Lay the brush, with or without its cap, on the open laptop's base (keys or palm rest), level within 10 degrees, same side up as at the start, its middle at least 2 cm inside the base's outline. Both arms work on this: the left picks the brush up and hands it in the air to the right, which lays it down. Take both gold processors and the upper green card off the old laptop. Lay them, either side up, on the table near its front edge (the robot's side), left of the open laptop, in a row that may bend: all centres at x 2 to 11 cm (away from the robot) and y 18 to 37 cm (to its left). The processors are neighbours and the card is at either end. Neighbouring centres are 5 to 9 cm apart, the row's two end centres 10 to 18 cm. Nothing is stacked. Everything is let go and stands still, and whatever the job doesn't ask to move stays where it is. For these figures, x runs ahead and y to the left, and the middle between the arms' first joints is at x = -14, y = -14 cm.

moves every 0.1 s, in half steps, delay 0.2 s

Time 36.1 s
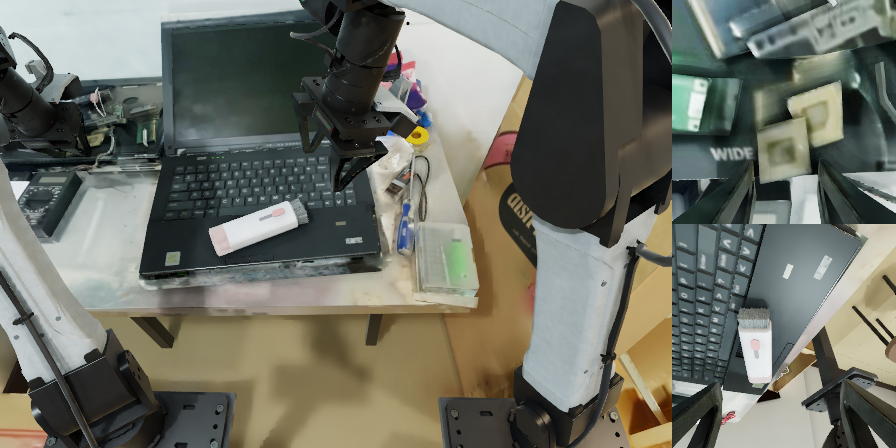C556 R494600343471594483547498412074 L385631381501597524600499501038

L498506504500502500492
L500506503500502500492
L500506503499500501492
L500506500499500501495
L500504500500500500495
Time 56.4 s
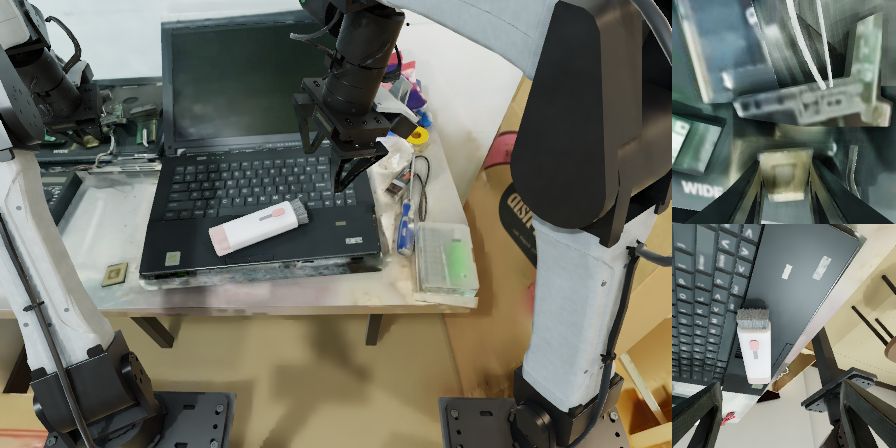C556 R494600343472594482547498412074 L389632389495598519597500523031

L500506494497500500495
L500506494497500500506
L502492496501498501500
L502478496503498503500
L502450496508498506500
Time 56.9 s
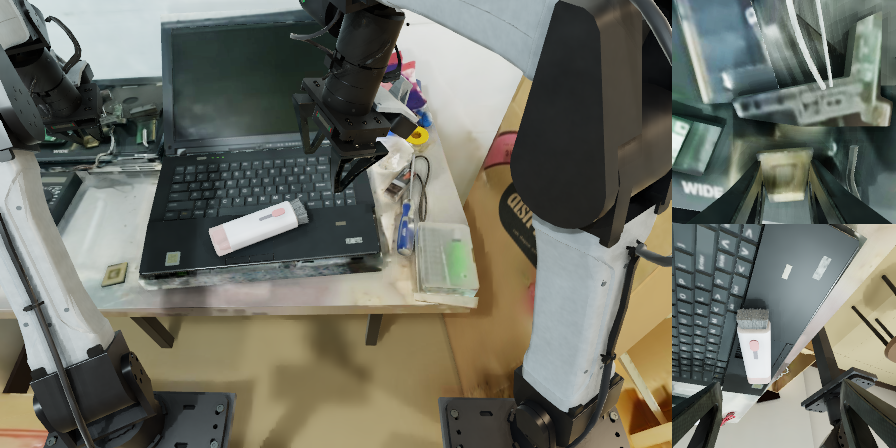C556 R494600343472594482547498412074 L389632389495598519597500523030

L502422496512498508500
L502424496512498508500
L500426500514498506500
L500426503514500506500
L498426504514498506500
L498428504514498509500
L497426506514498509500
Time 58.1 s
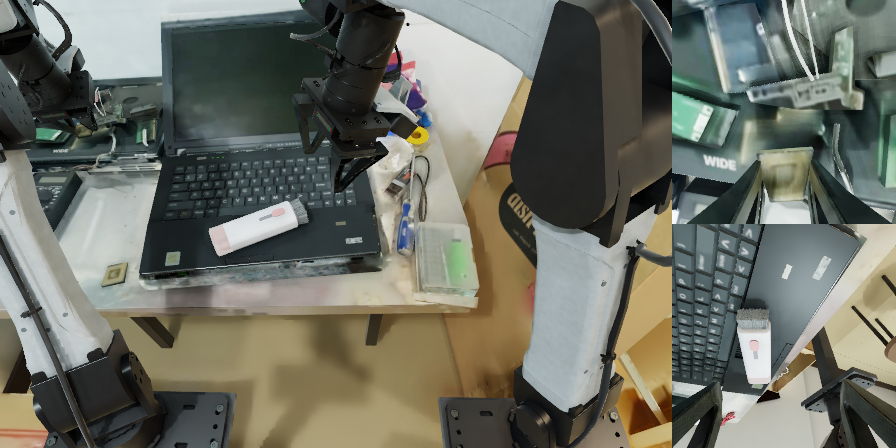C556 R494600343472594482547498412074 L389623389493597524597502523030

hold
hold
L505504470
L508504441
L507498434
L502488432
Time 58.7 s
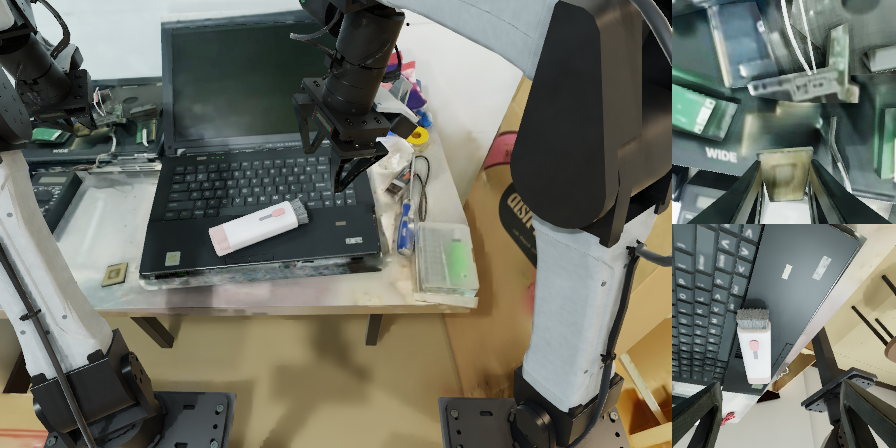C556 R494600343472594482547498412074 L391624384493597523597501523030

L505490429
L511498421501504499500
L508500449
L509502451501506499500
L511504444503506497500
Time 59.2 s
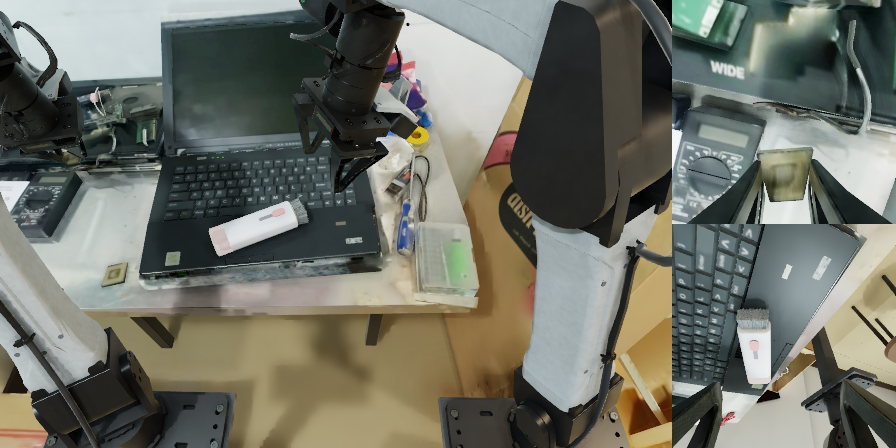C556 R494600343472594482547498412074 L392622368492597523597502526030

L515504426502506496500
L507498452503506497500
L509498454504508499500
L513504444503508497500
L517508424502506496500
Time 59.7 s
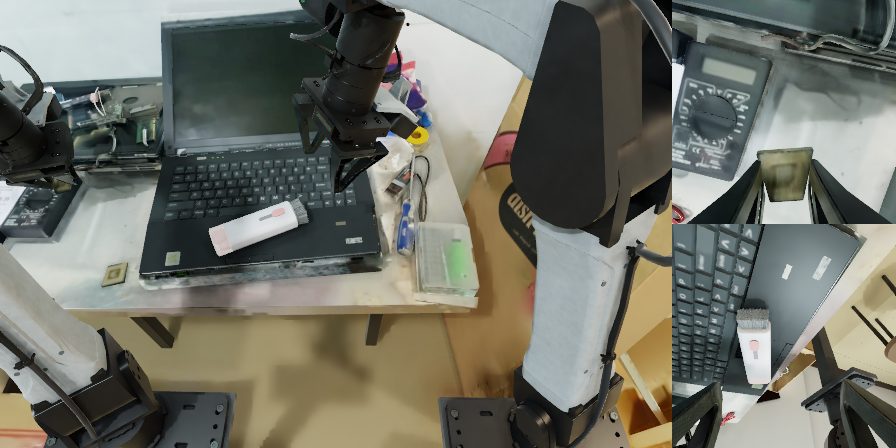C556 R494600343472594482547498412074 L393622355492597523597502525030

L512502454503506497500
L510506455503508497500
L515514445503508497500
L515518426502508496500
L514530435503508497500
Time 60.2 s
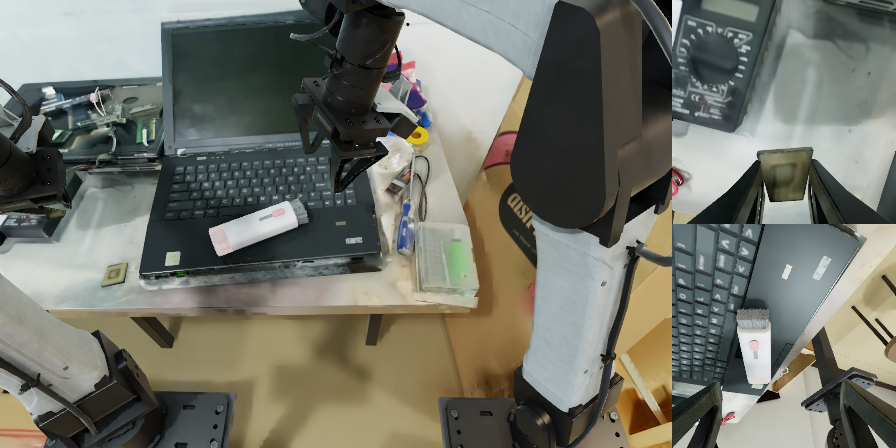C556 R494600343472594482547498412074 L396623340493597522597501526030

L512542451503508497500
L513550461502508496500
L512536478500508494500
L507530490502508496500
L506530500503508497500
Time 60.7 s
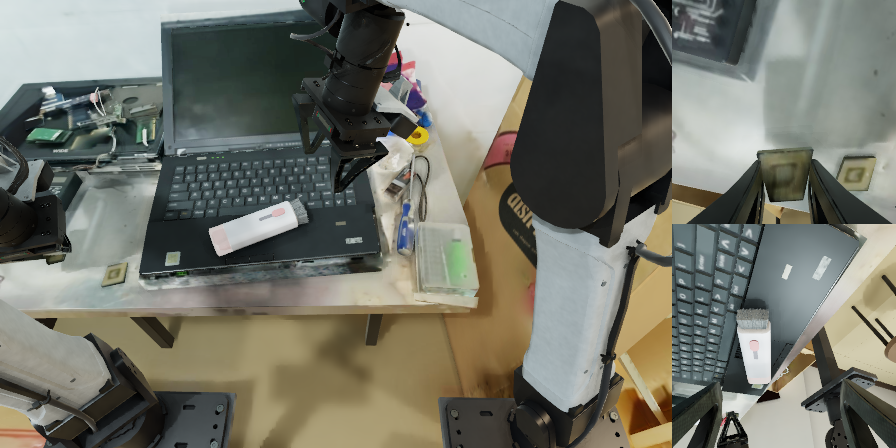C556 R494600343472594482547498412074 L398630328493597522597501525030

L507536496502506496500
L509536495500504494500
L507532496500504494500
L509532497499504493500
L508534500499504493500
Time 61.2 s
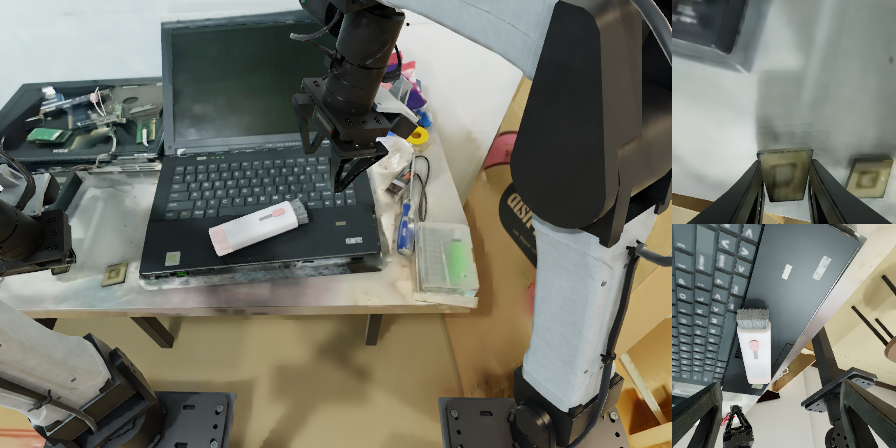C556 R494600343472594482547498412074 L397633327491597524597502524030

L510536499497504491500
L510538499497504491500
L510532499497504491500
L510528499497504491500
L510522499499504493500
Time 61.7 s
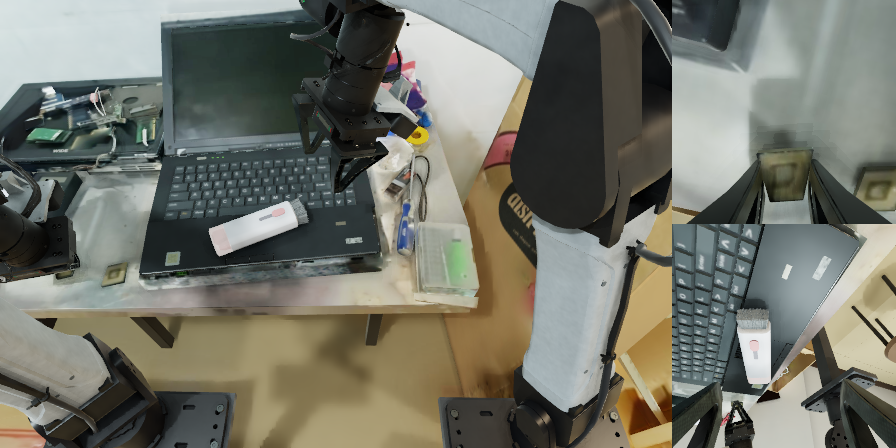C556 R494600343472594482547498412074 L397636328491597525597502524030

L510520499499504493500
L509520497497504491500
L507518499499504493500
L506514500499504496500
L504506502
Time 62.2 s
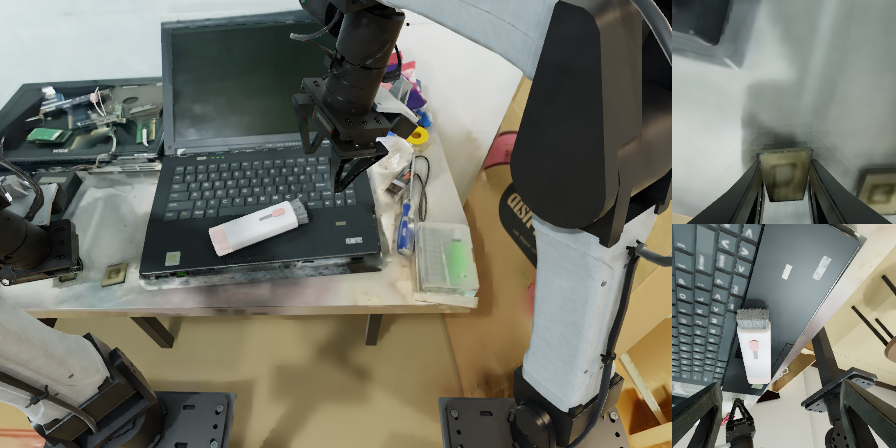C556 R494600343472594482547498412074 L398638327494597524597501524030

L504504502
L503504500
hold
hold
hold
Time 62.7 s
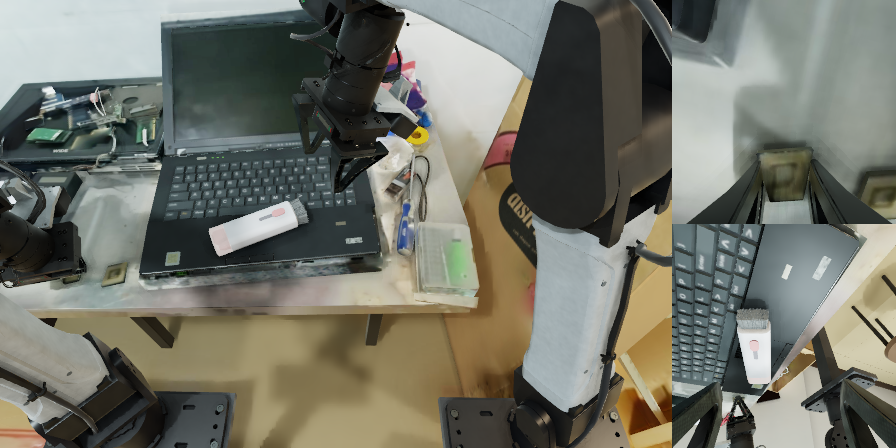C556 R494600343472594482547498412074 L398639327495597524597500523030

hold
L500500500500500500518
L500500500499500499518
L500500500500500500510
hold
hold
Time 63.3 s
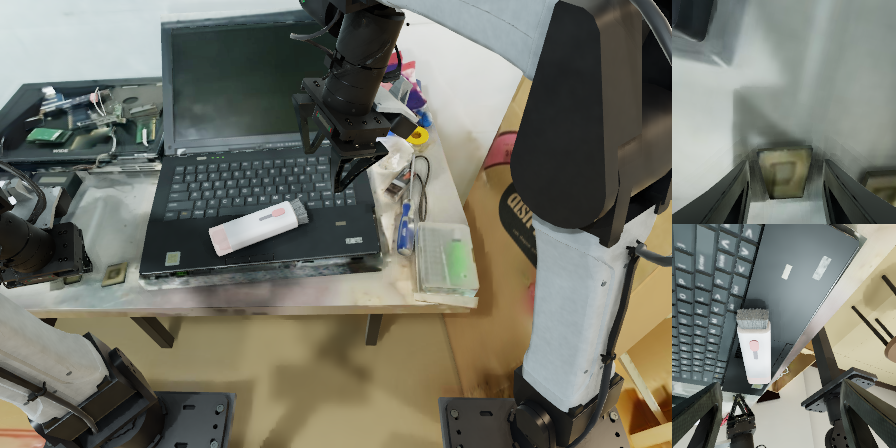C556 R494600343472594482547498412074 L398640327495597524597499523047

hold
L499476501507500507500
L497452503515500513500
L485420525515500513500
L474398549511500509500
L461408572508502506500
L453418590512506508500
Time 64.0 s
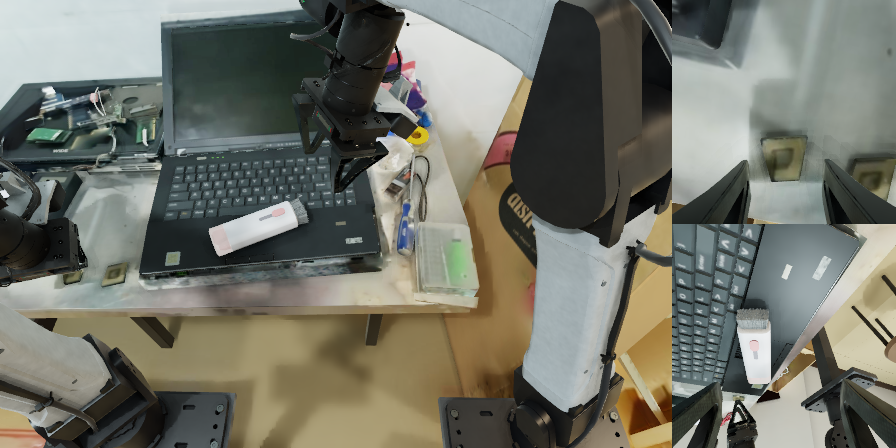C556 R494600343472594482547498412074 L398632328493596526597501522047

L460444583507508502500
L466466581504512499507
L464474588507516499507
L464482591507520499500
L467486591507522499500
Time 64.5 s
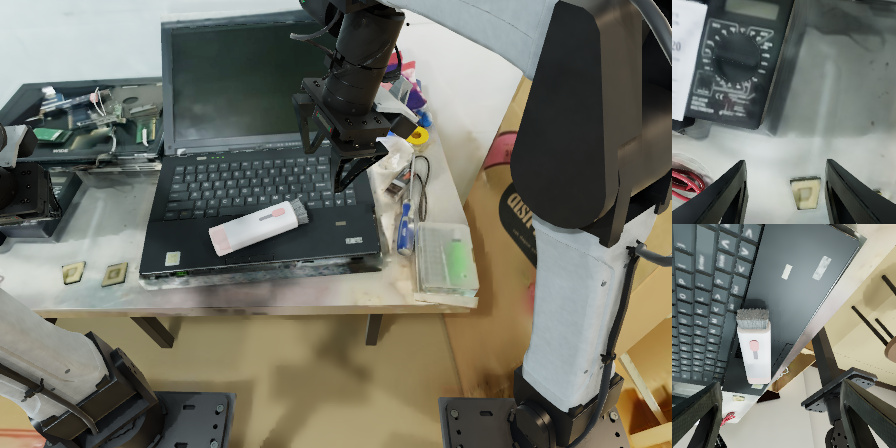C556 R494600343472594482547498412074 L388622344492595532598502518053

L468486592507522499500
L468486592508522500500
L467486594508522500508
L468488592508522500508
L467490594507524499500
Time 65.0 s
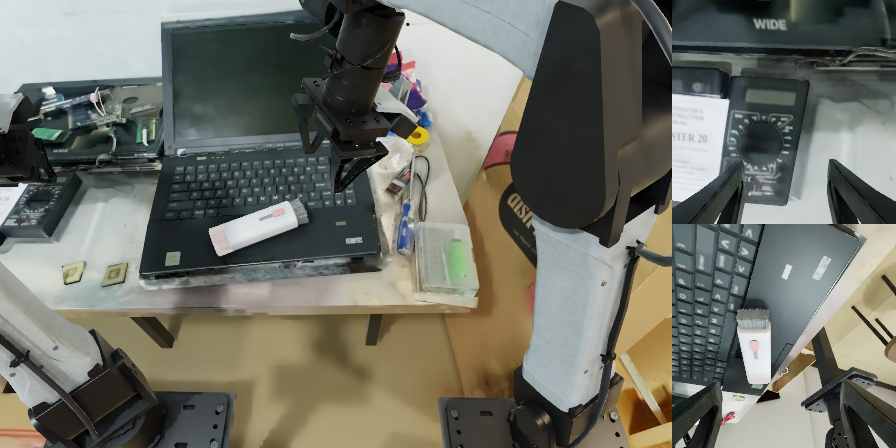C556 R494600343472594482547498412074 L380622361498594535600500506057

L470490594507524499500
L468490595510524499500
L473490588510522499500
L483490567508518500500
L488490558507516499508
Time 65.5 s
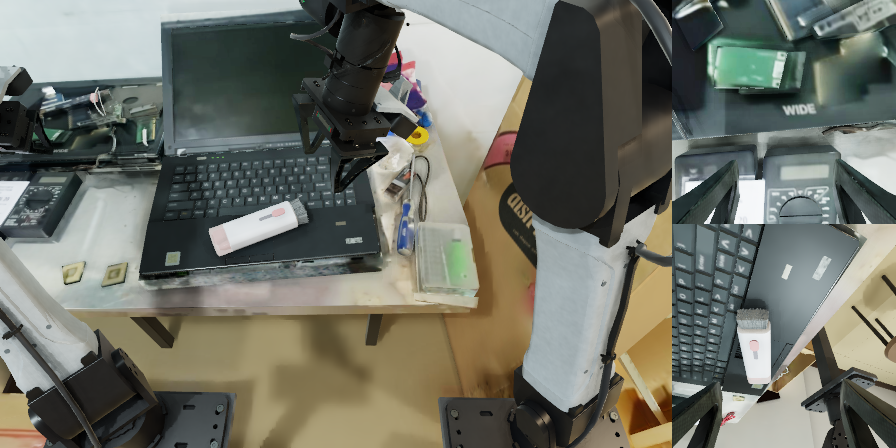C556 R494600343472594482547498412074 L372623377504593537600499494061

L491490552506514500508
L490490553506514500500
L496494545506512500500
L497494541506510500500
L500494533504508499500
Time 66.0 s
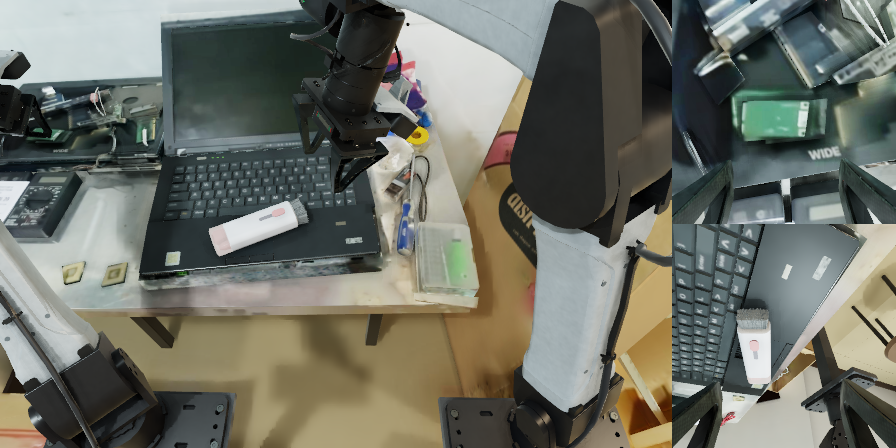C556 R494600343472594482547498412074 L368622386506592539599499487068

L500494533504508499500
L500494530504508499500
L500496530503508500500
L502496528503508500500
L505496523503506500500
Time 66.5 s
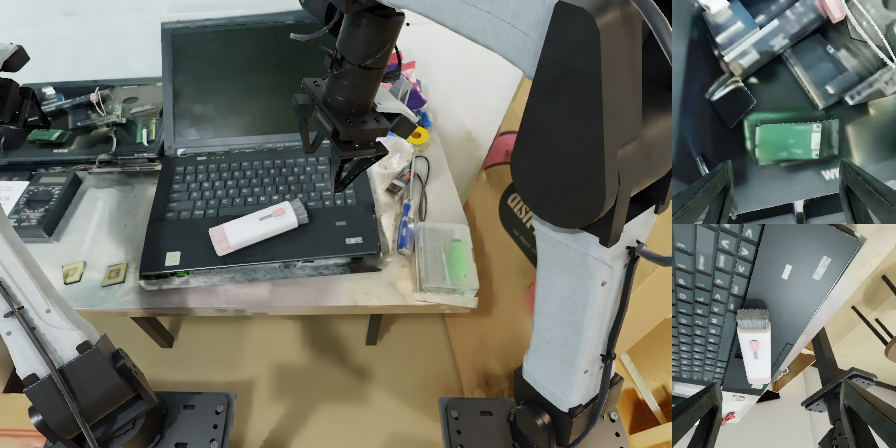C556 R494600343472594482547498412074 L366622390508591540599498484068

L508496517503506500500
L509496513
L509496513
L509496513
L511498512
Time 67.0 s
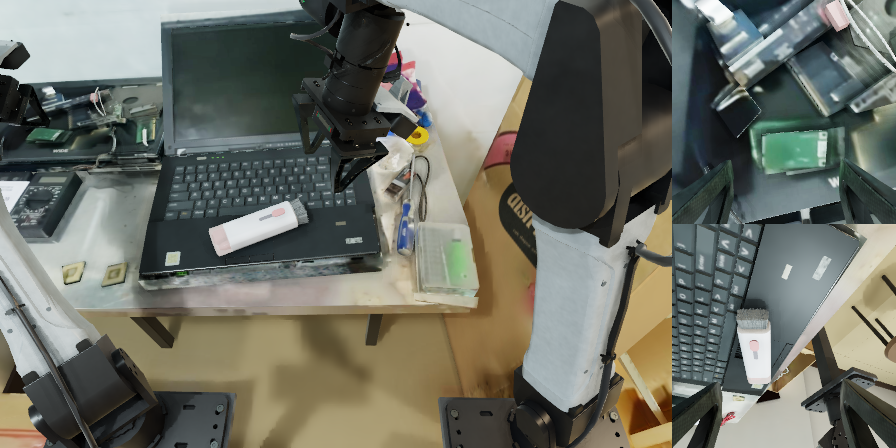C556 R494600343472594482547498412074 L365622391508591540598499482068

L510498510
L505498506
hold
hold
hold
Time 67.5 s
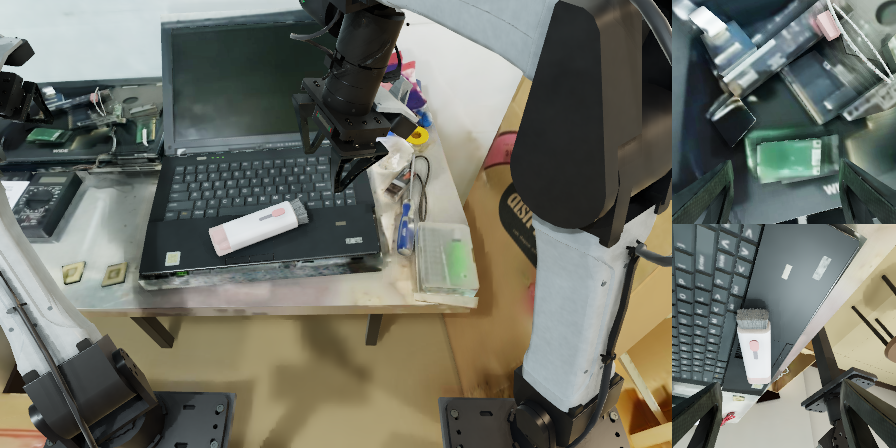C556 R494600343472594482547498412074 L367622393509591541598499480068

hold
L497512497499498499500
L496522496497498497500
L496534493495498494500
L496538493493496496500
L495530491494496497500
L495520491
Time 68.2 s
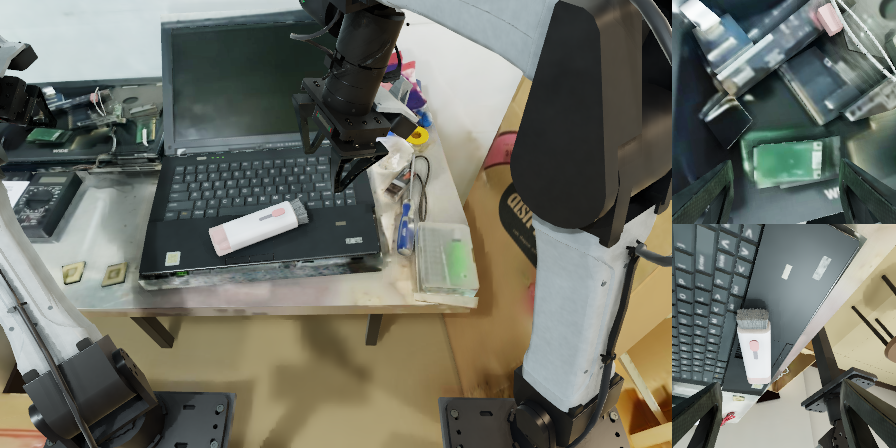C556 R494600343472594482547498412074 L367626393511592539598496480068

L495518491496496498500
L496524490494496497500
L495530488494496497500
L496530487494496497500
L496524487494496497500
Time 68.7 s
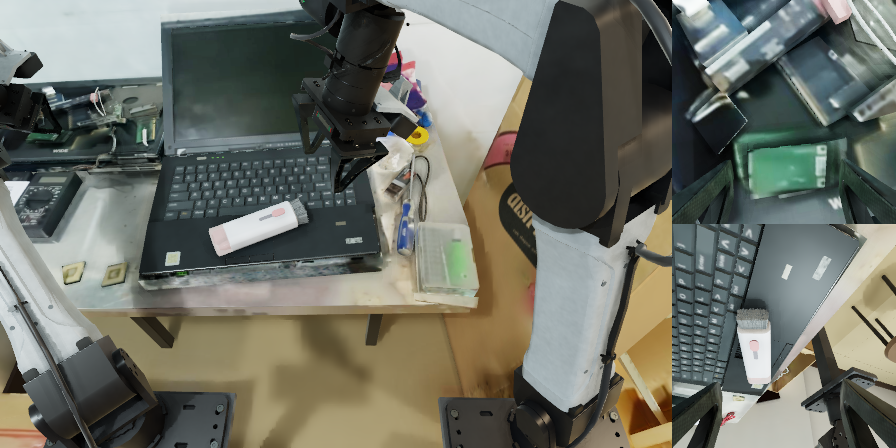C556 R494600343472594482547498412074 L367629392512592538598495480068

L498524489494496497500
L496524490494496497500
L495522488494496497500
L496516490
L495512491
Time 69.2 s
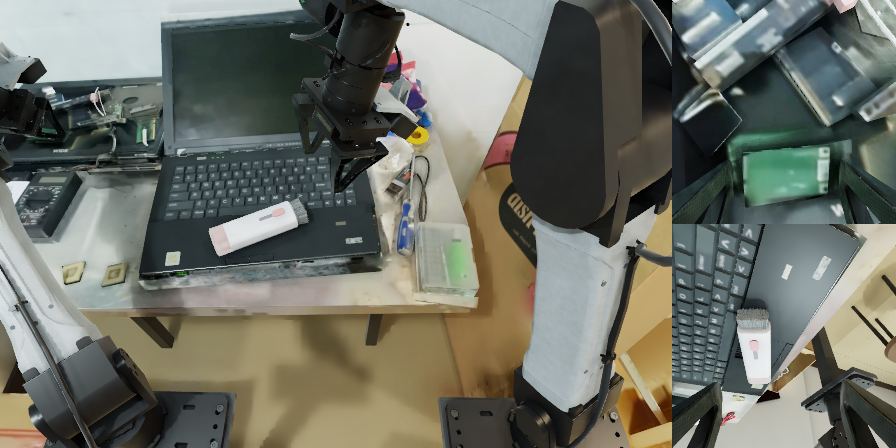C556 R494600343472594482547498412074 L368631392513592537598494480068

L495512491
L495512491
L495512491
L497512491
L500512494
L500512494
L500512494
L500512494
L500510494
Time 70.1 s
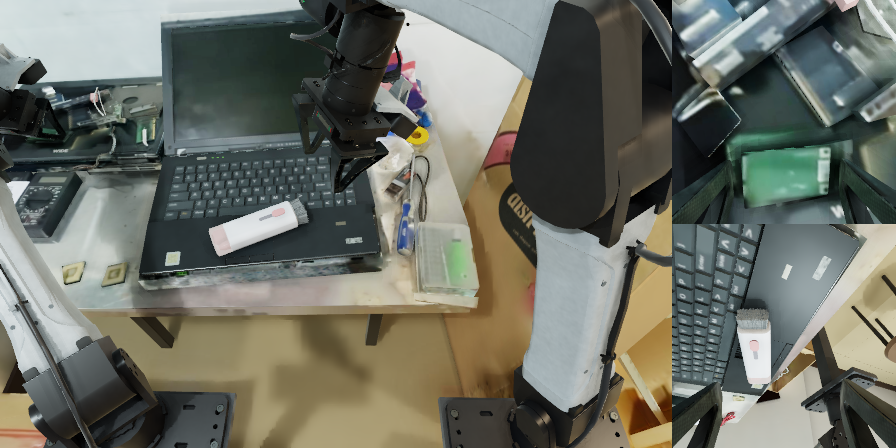C556 R494600343472594482547498412074 L368631392513592537598494481068

L500510494
L500510494
L500510494
L500510494
L500510494
L500510494
L500510494
L502508496
L502508496
L502508496
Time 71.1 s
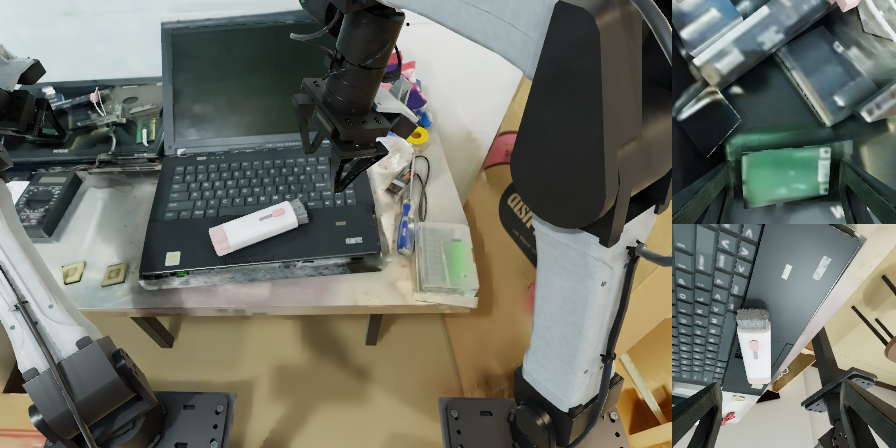C556 R494600343472594482547498412074 L368631392514592537598493482068

L502508496
L502508496
L502508496
L502508496
L502508496
L502508496
L502506496
L502506496
L500506497499502501495
L500504497499502501495
L500506497497502503492
L497504497497500503492
L496504496497500506492
L493504496497500506492
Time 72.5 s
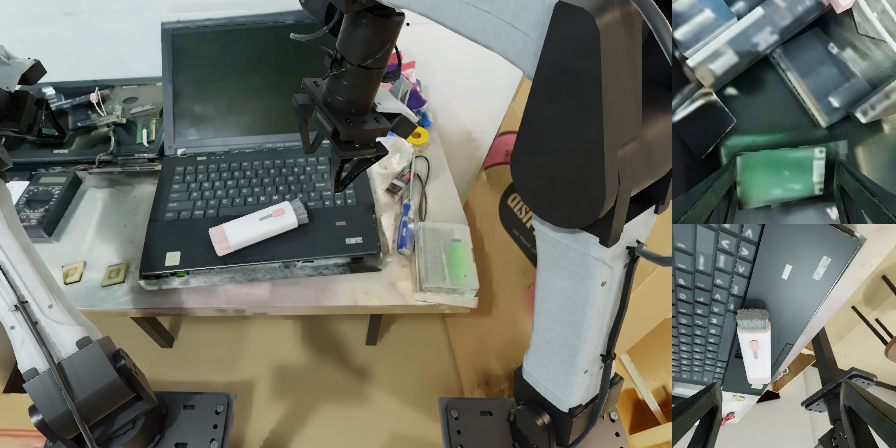C556 R494600343472594482547498412074 L369631392516591538598491481058

L490504495496500507492
L489504497496500507492
L489504497496500507492
L489504497497500508495
L487504498497500508506
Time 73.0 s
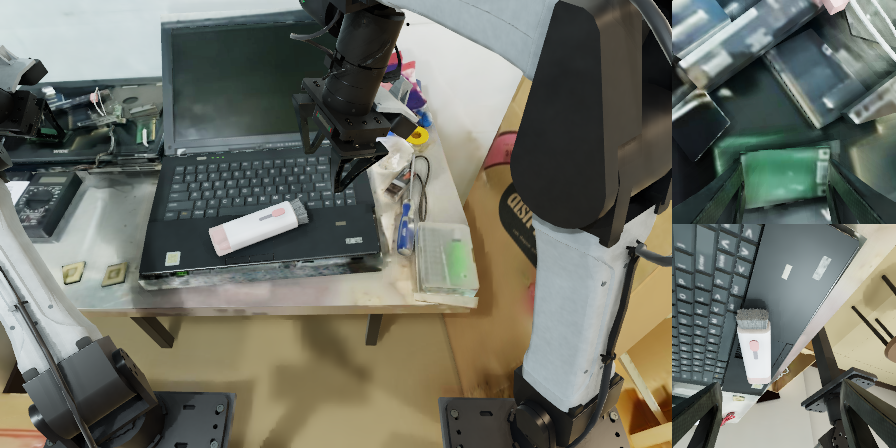C556 R494600343472594482547498412074 L369631392517591538598490481052

L489490497498500510500
L489476497500500511500
L489448497502500514500
L489422497508500517500
L487422498508500517500
L487424504509500516500
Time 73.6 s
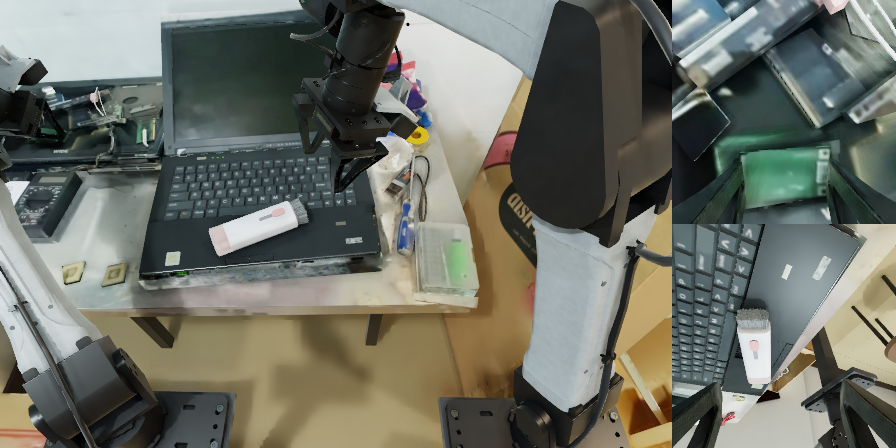C556 R494600343472594482547498412074 L369631391517591537598490482052

L487426509511500515500
L488426511512500513500
L488426511512500513500
L488426511512500513500
L490428512512502513500
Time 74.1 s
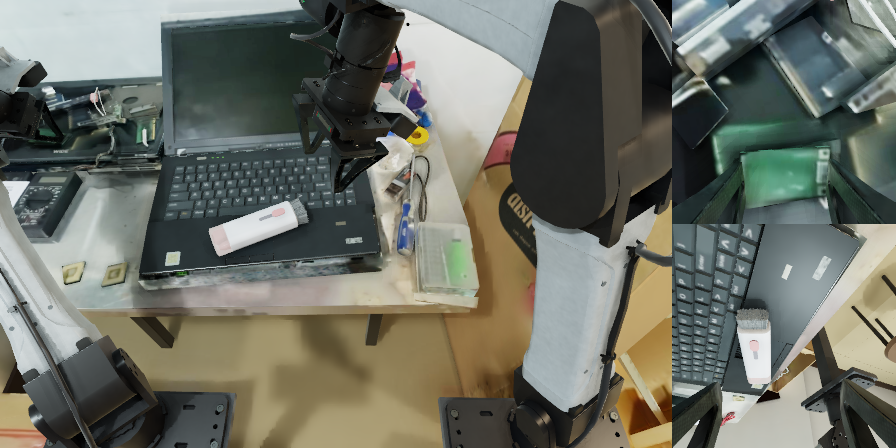C556 R494600343472594482547498412074 L369631390514592535598492482052

L495432513514502509500
L498442513513502505500
L501462510510502502500
L503486509507502499500
L503498509
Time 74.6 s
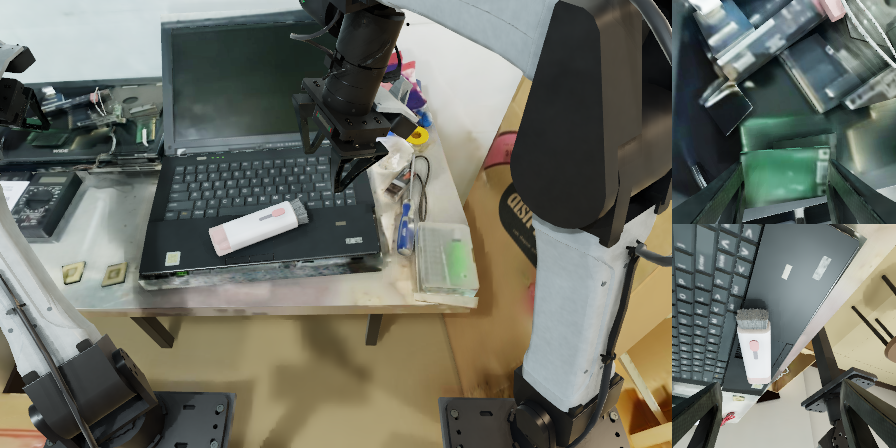C556 R494600343472594482547498412074 L367622390508592538598499482052

L504498507
L501500507
L500500506
L498500504
L497500503
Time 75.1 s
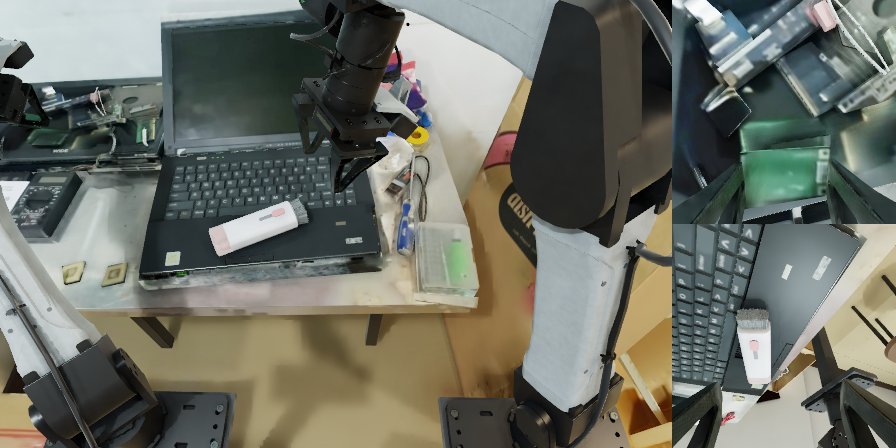C556 R494600343472594482547498412074 L368622391510591540598497482052

hold
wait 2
L507502472
L515504443
L521502423
L519494414
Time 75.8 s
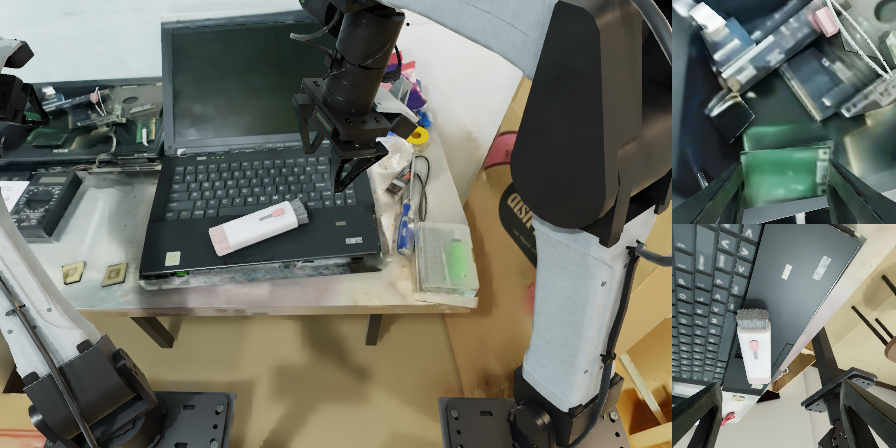C556 R494600343472594482547498412074 L369623389509591541598499481052

L517498410
L525504403
L520508430
L518508431
L523510424
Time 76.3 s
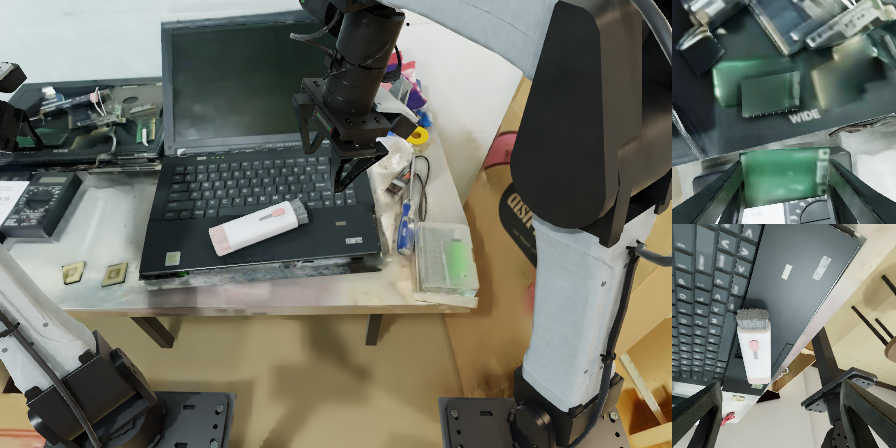C556 R494600343472594482547498412074 L372621373509591541598499482052

L527512406
L518506431
L519506433
L525512425
L530516406
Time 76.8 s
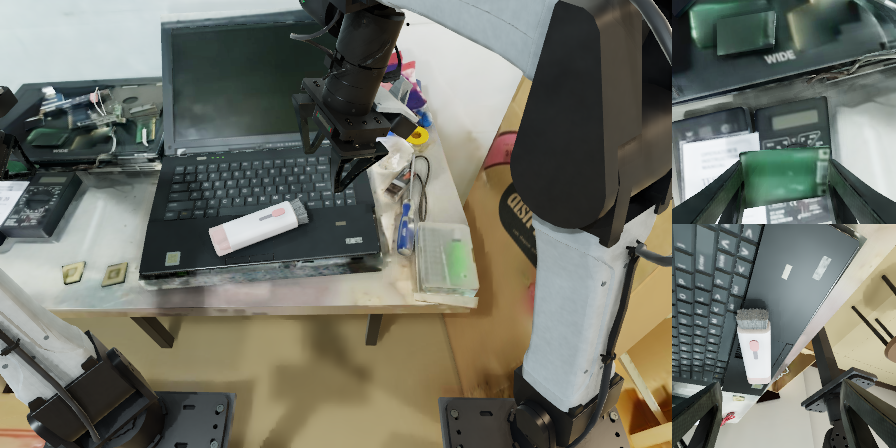C556 R494600343472594482547498412074 L374620361508590542598500482052

L521510431
L521514434
L528520427
L532528408
L524520434
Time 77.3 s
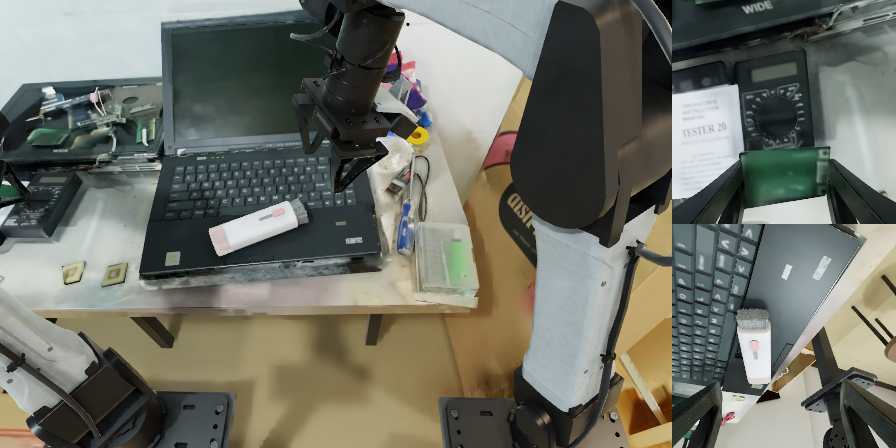C556 R494600343472594482547498412074 L378621346508591542598499482052

L522536447
L524554453
L527564444496502493500
L524546458496502493500
L518540472497502494500
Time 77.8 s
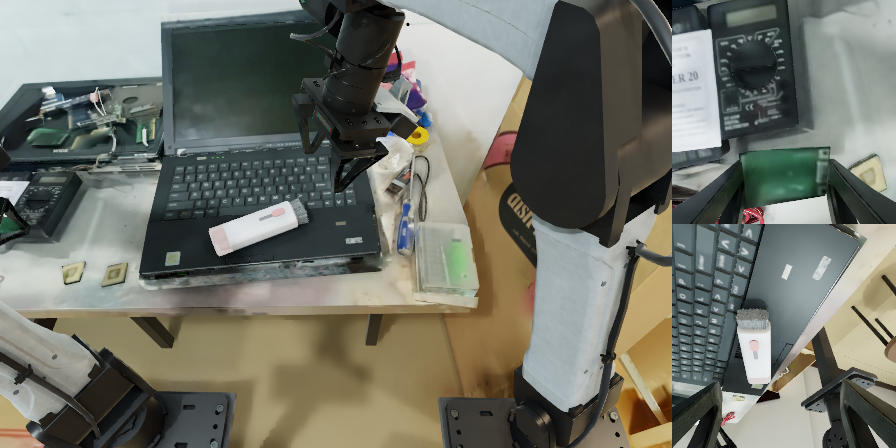C556 R494600343472594482547498412074 L380627335507590542598500482052

L518540481
L521546478497500494500
L522548477495500491500
L521544478495500491500
L521544481493500490500
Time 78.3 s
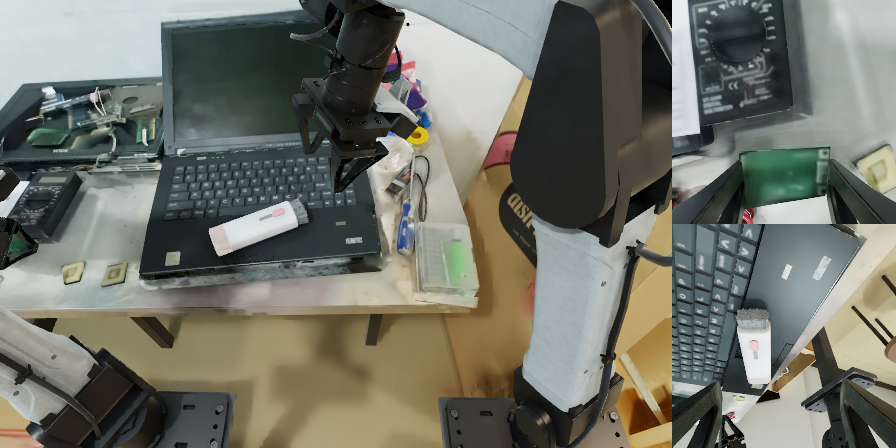C556 R494600343472594482547498412074 L380631333506590543598503481052

L522546480492500488500
L523550481493498487500
L523554481493498487500
L525552480492498486500
L525544480492498486500
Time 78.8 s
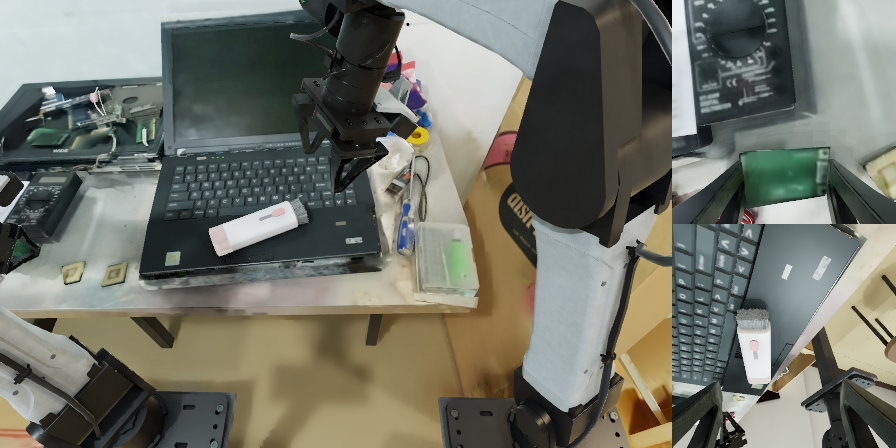C556 R494600343472594482547498412074 L380634334504590544598505480052

L525538480492498486500
L522536480492498488500
L523536481492498488500
L523536481493498487500
L518528484493498490500
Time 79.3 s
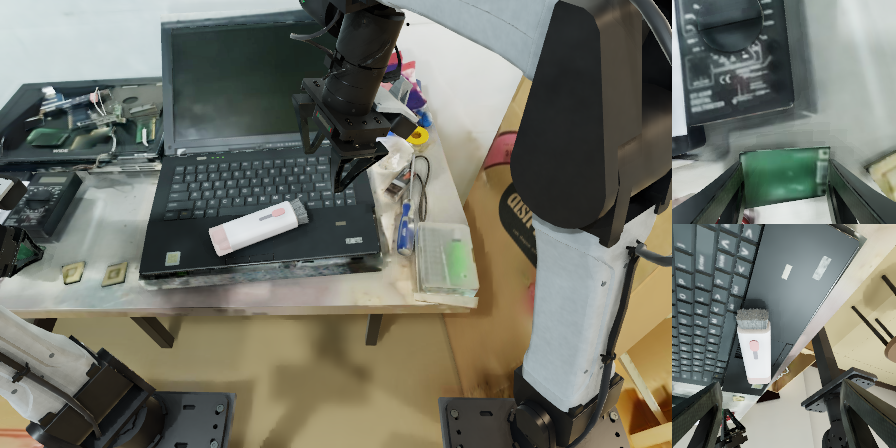C556 R494600343472594482547498412074 L380636333506590544598503480052

L510514490496498493500
L504506496
L503504497
L503502497
hold
